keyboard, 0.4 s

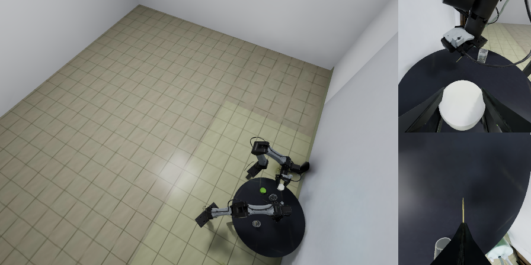R 575 1557 86, 26 94 -20, 52 -31 -80, 0. L 640 1481 295, -29 29 -91, -95 -2 30, 48. Camera 2056, 0 88 47, 100 0 0

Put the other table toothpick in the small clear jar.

R> a43 r27 s13 k11 q8 j9 L> x11
